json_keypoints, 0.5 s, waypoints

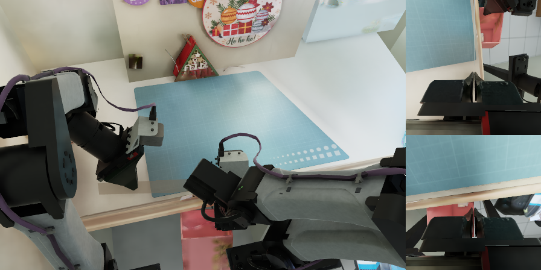R 110 -93 -40, 38 -5 -92, -14 -99 0, 3. L 202 91 39, -33 -58 -74, -94 11 32, 2. Camera -120 28 706, 52 -13 -85, -21 -98 2
{"right": {"points": [64.0, -87.0, 71.0, 111.8, -81.8, -39.6, 108.5, -104.5, -39.7]}, "left": {"points": [240.8, 160.9, 128.2, 191.5, 92.2, 42.4, 211.7, 89.8, 35.4]}}

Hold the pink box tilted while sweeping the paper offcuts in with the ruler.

{"right": {"points": [63.4, -87.4, 70.8, 110.2, -83.4, -40.1, 107.4, -103.3, -40.1]}, "left": {"points": [235.3, 161.3, 124.9, 187.8, 92.8, 38.0, 206.7, 90.5, 31.8]}}
